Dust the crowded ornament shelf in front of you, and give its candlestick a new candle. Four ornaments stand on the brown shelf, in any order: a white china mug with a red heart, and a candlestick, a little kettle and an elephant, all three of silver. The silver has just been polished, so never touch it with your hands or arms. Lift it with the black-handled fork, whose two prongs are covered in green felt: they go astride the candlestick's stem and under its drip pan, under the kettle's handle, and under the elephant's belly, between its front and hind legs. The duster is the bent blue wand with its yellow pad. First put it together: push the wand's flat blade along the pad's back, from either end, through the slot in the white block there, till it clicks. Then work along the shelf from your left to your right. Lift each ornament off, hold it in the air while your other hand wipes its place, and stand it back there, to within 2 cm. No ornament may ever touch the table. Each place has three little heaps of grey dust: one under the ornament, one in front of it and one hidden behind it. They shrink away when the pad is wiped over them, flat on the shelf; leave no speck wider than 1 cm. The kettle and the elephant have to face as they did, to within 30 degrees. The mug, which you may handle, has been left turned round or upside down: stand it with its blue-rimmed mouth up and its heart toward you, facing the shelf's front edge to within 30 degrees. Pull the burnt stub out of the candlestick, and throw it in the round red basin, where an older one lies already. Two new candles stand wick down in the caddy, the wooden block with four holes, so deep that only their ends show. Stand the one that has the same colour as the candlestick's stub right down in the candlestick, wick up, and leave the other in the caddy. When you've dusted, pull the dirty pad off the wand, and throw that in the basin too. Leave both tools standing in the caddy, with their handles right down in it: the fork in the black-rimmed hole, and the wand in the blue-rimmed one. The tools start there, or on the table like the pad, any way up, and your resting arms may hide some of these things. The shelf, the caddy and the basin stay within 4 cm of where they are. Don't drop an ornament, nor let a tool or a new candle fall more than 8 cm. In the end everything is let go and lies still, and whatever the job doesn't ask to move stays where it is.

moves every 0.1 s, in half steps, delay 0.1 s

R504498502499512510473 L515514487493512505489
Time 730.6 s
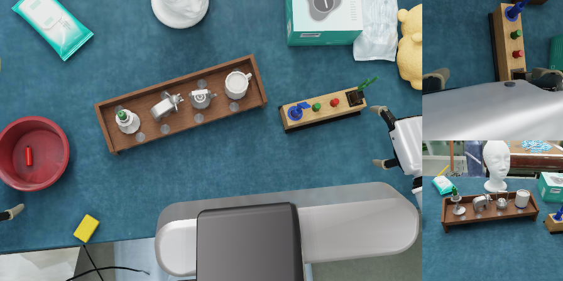C581 R584736289454585527488464592098e618660218 L396733265539574555469455584098e382668186

R510496503498522520473 L528530477487524511489
R512496503500528524489 L535538469485528513500
R512496505500528522500 L535536469485528515500
R511498509500528524500 L535536469485528515500
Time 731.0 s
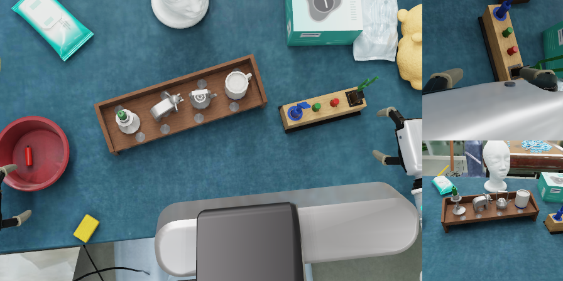C581 R587736290448578535509464593072e619663216 L403739259542582540488462592089e382666188

R513500511502528524500 L533536471485528513500
R517502516502528524500 L533536471483528512492
R518504520502528522500 L535536471483530514492
R520504526504528522474 L535536469485530515494
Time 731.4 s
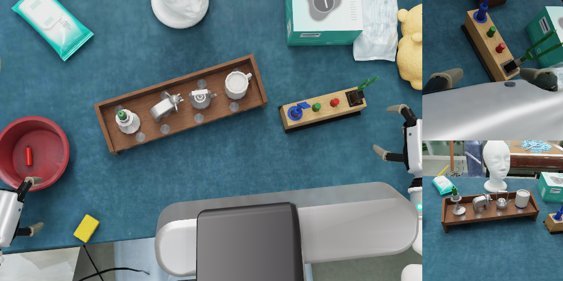C581 R590736293444569545530466589072e618668214 L409745254540588524508471595084e381664191

R518506526506528523474 L535536469485528513500
R518508526506530523490 L533536469485528513500
R516508526504530522500 L535536471485528515500
R508510525506528523500 L537536469485528515500
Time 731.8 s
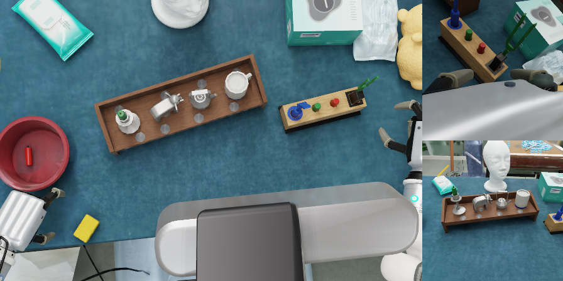C581 R594737298445558560555471578045e615678214 L417754248533594504532485594081e382661198

R500510524508528523500 L537536469483528512500
R494514520506528523500 L535536469483530512500
R492512519506528523500 L535534471485530513500
R486514517508528523500 L522520482491518507500
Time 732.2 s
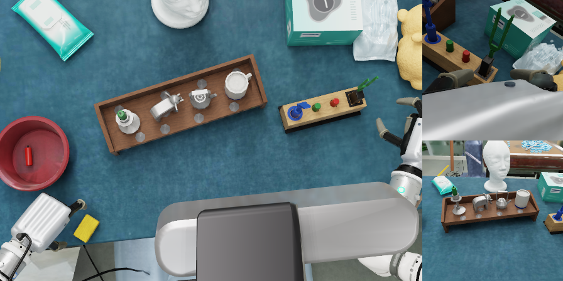C581 R593740303450546573573478564045e610688215 L424761242523596487551499586081e382660203

R483516514508528523500 L509506493
R479518514508528523500
R479518514508528523500
R477516512508524521500
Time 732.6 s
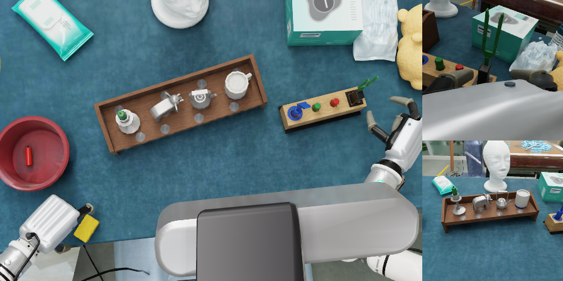C581 R590743306459534585587488547045e600699218 L425762241523596486553500585081e383659205

R481514508506520517500
R485512507505518513500
R491506505503510508500
R492506503503508506500
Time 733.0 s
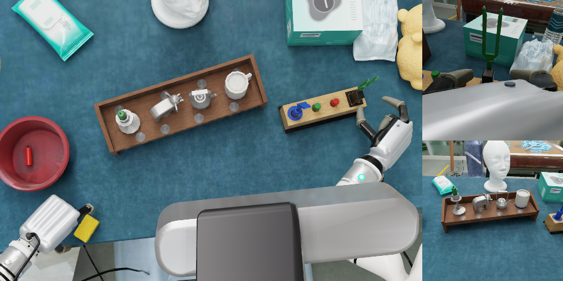C581 R586745307466527590593495537045e592706220 L426762241523596486553500585081e383659205

R492508503503510508500
R487510505503512510500e473508528
R489508505503512510500e473504532
R489506505501510506500
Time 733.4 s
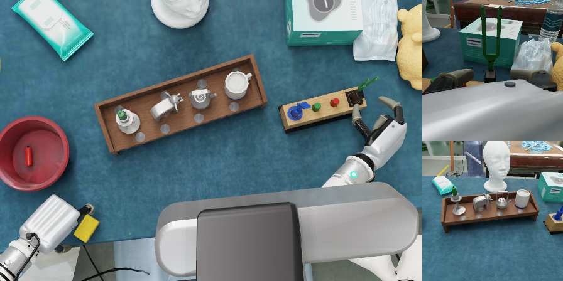C581 R585746308472523593596500529045e588708223 L426762241522596486553500585081e383659205

R494504503500506504500
hold
hold
hold
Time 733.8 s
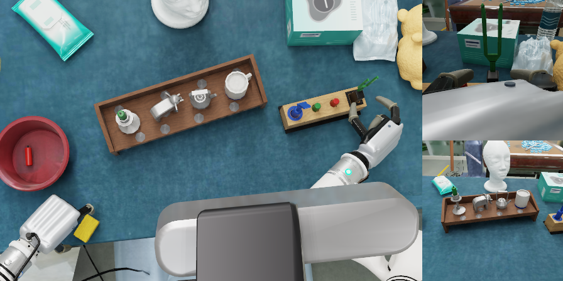C581 R584747308474522594596501526045e585708225 L426762241522596486553500585081e383660205

hold
L500506500
L500512500
L500514500
L500512500
L500514502
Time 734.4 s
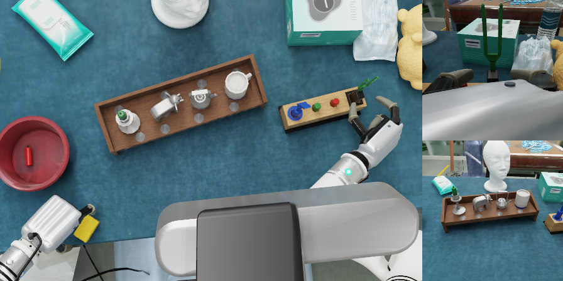C581 R584747308474522594596501526045e585708225 L426764240522596485554500584081e383662206

L498512502
L498512502
L500512502
L502512502
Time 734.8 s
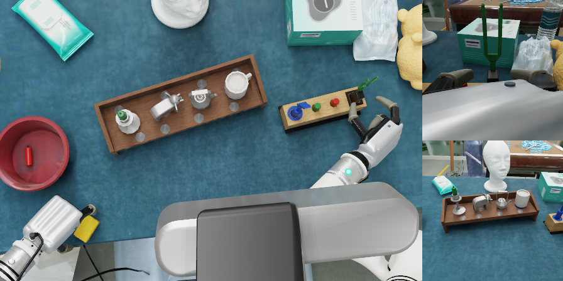C581 R584747308474522594596501526045e585708225 L426767240522596485554501584081e383664206

L500512502
L500512502
L500510504
L500512504
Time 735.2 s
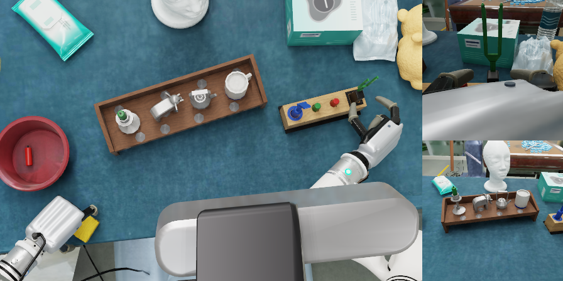C581 R584747308474522594596501526045e585708225 L426769240522596485554501584080e384667205

L498514504
L500512502
L500510502
L500512502
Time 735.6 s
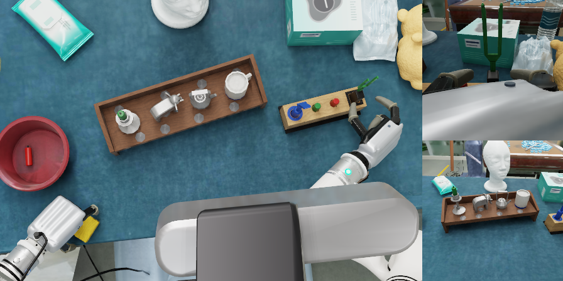C581 R584747308474522594596501526045e585708225 L426771240522596485554501584080e384669205

L500508502
L500508502
L500512504
L500514502
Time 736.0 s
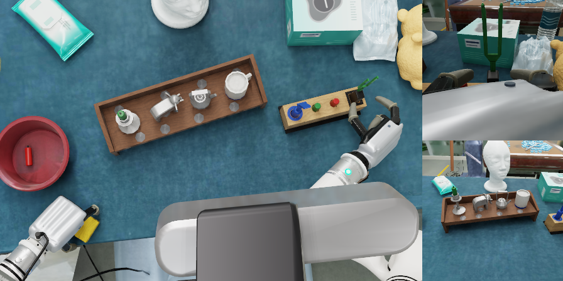C581 R584747308474522594596501526045e585708225 L426774240522596485554501584080e384671205

L500514502
L500514502
L500500500
L500500500500500500500
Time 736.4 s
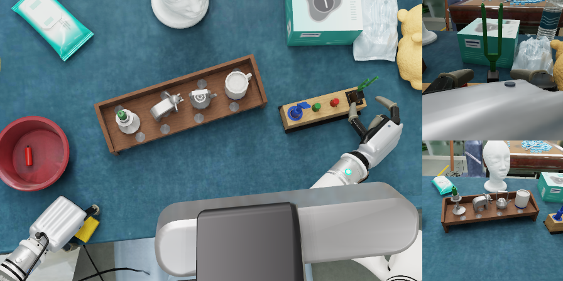C581 R584747308474522594596501526045e585708225 L426775240523596486554499584080e385673205

L500500500
hold
R494522518
R488546537
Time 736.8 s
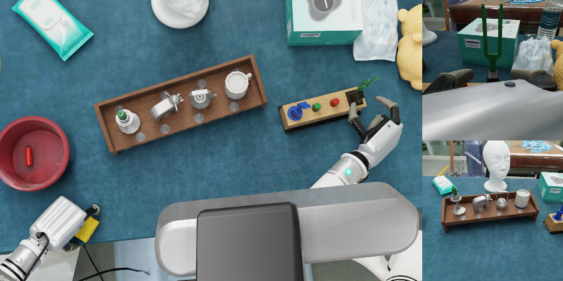C581 R584748309474522594597501526045e584709226 L426775240523596486554499584080e385673205

R487536529
R492522517 L500490502
R496520516e485492527 L500480504500496502500
R497514510502498500486e492492525 L498486504500496502492
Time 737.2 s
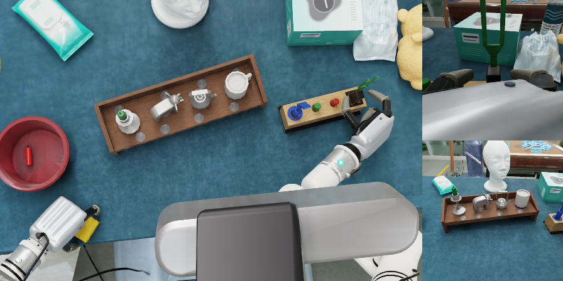C581 R582755314474522594597502526045e579710229 L426773240522596486554500584080e385671205

R500504504500498498486 L500494504498498500492
R506500501500500498495
hold
hold
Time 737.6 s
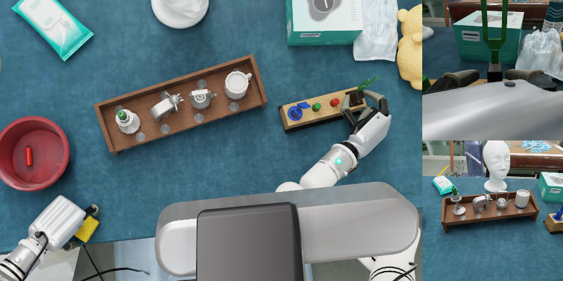C581 R582755315474522594596502527031e578709231 L426772241522596485553501585072e384670205

hold
hold
R500498500500500500489 L500500500502500500488
R500498500500500500489 L500500500502500500488
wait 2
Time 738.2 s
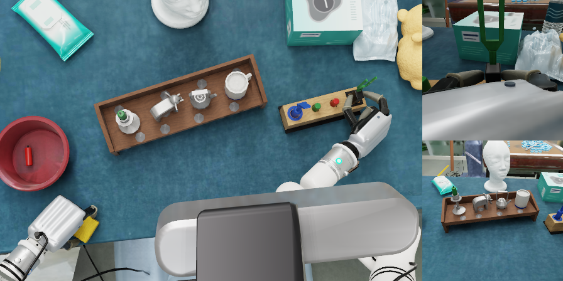C581 R582755315474522594596501527019e578709231 L426772241522596486553500585059e384670205

hold
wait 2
R500500500500500500483 L500500500500500500460
R500500500500500500483 L500500500500500500460
R500502500500500500489 L500500500500500500460
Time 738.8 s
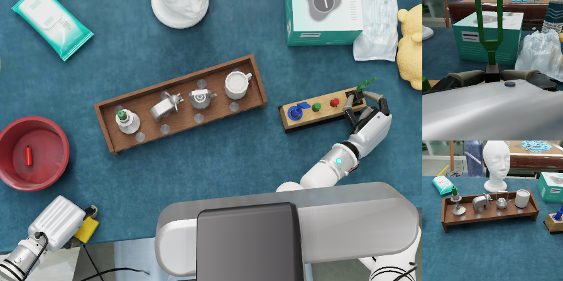C581 R582755315474522594596501527017e578709231 L426772241522596486553500585055e384670205

R500502500500500500489 L500500500500500500460
R500500500500500500489 L500500500500500500460
R500476500 L500476500
R500450500 L500450500
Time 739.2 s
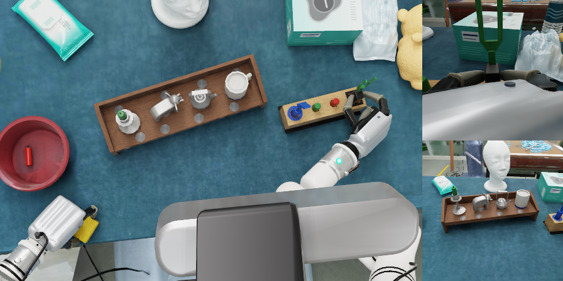C581 R582754315473523594596501527017e580708231 L426771241522596486553500585055e384667205

R502436502 L498438502
R502436500 L498438500
R502452500e520476518 L498464498
R504468500e514482517 L500488498
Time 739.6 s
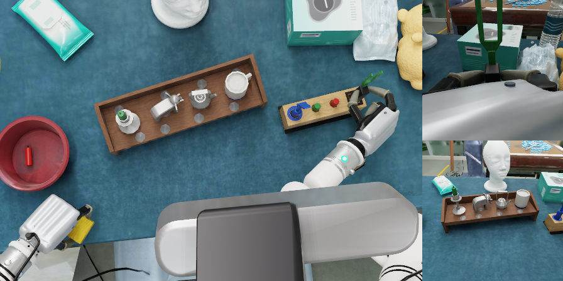C581 R582742315474522594596501527017e584705233 L426760241523596487553499585055e383659205

R500478502
R498482502
R498484502
R500484502
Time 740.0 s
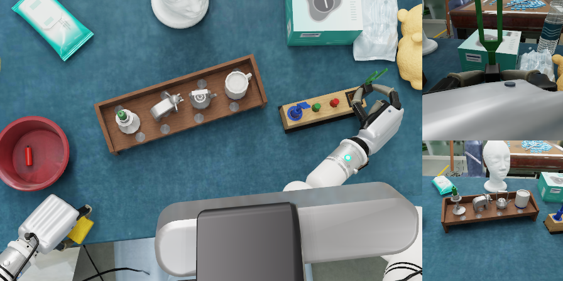C581 R582739315474522594596501527017e586703235 L426760241523596486553500585055e383658205

R500482502
R500484502
R500492502
hold
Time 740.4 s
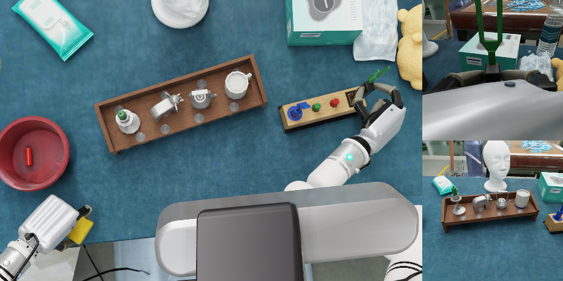C581 R582737315474522594596501527017e588701235 L426760241522596486553500585055e383657205

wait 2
R514492499487496493490
R528484497473492487490
R541478496471494487490
R539482494471494487490
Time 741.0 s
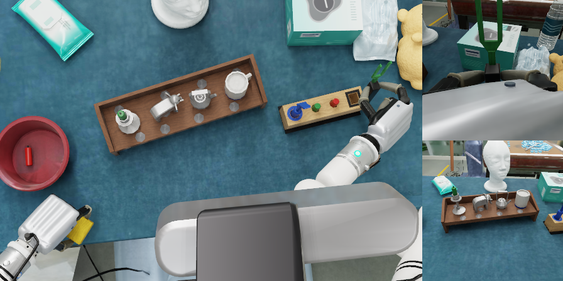C581 R585735314472536589595499531017e592697236 L426760241522596486553500585055e383657205

R539492490469494487490
R541498488469496487490
R544514482469498487490e525476492
R546524476469500487490e519484492
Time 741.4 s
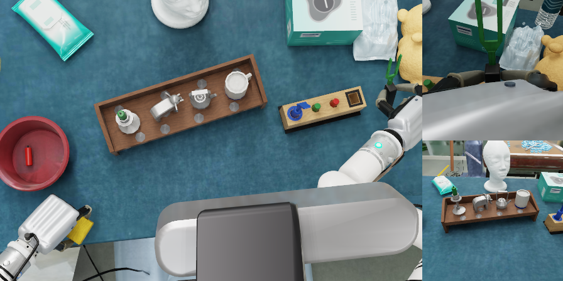C581 R594735312474561575593496535017e600688237 L426760241522596486553500585055e383657205

R547536468471504487490
R545542468471506487490
R533534475479506492490
R527534472479506492490
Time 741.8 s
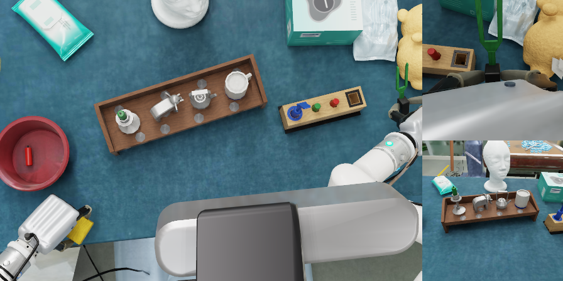C581 R603742305482576562594495533017e601686237 L426760241522596486553500585055e383657205

R528542462473506487490
R519534470481506492490
R505532466480506494490
R502538454471506489490
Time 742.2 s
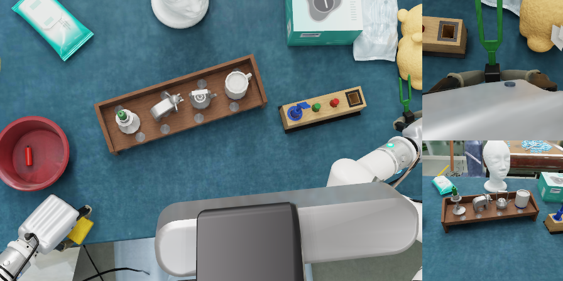C581 R607749299490586550595494530017e599688238 L426760241522596486553500585055e383657205

R487540443467508489490
R475534441467508491490
R480522462478504496490
R475518463480508496490
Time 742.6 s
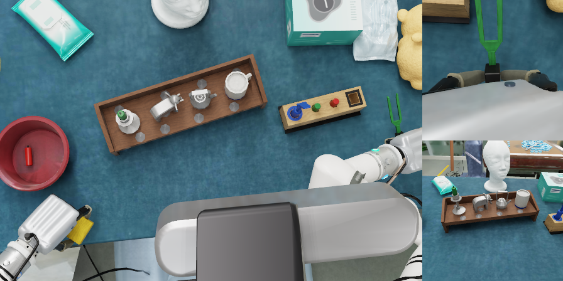C581 R604756289497595531596494527016e593691242 L426760241522596486553500585055e383657205

R466520453474510496490
R467518463480508498490
R469516465482510498490
R458520456476514498490
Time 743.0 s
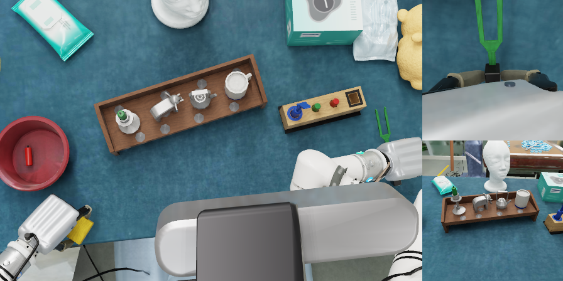C581 R599759281501599517598495521016e586694245 L426760241522596486553500585055e383657205

R461518464480510498490
R461516466480512500490e453500526
R454518459476516500490e442490535
R457516468480512500490
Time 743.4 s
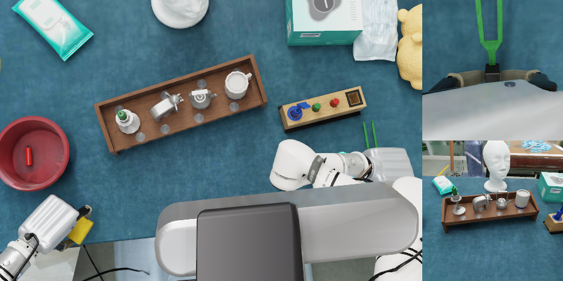C581 R590763273502600501599497512016e576695249 L426760241522596486553500585055e383657205

R461514470484512500490
R461514470484514500490
R461514470484512500490e452490520
R472510479488508501490e464484521
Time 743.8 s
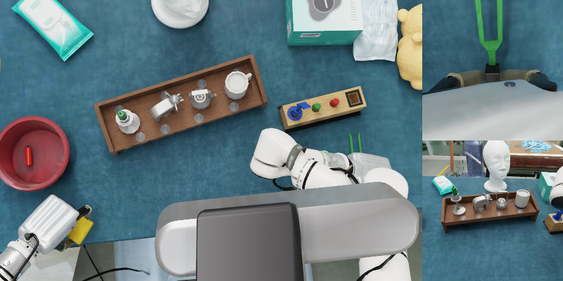C581 R582766267502599489600499503016e567695252 L426760241522596486553500585055e383657205

R481510486490506501490
R487512489494506499490
R485514489494504501490
R487512491494502501490e477488510
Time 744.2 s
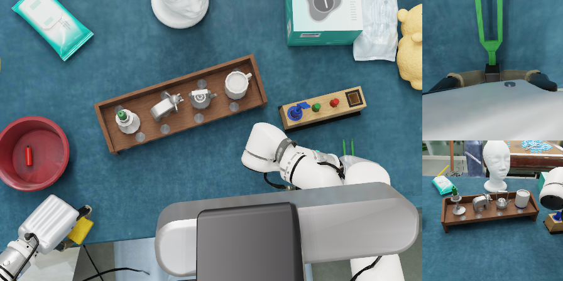C581 R579768265501599484600499500016e561694254 L426760241522596486553500585055e383657205

R489510493496504500490e477484512
R492506495
R493508493496502500490
R491510491
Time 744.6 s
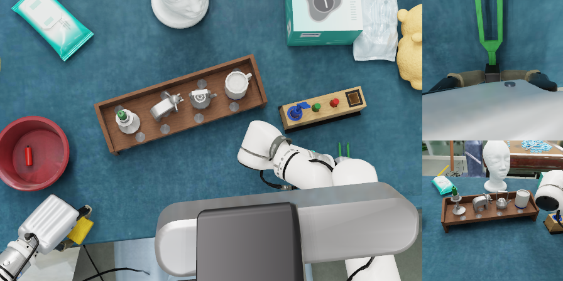C581 R577769263501598481600499497016e557692255 L426760241522596486553500585055e383657205

R492506495
R496502498e489492505
Re493490507
hold
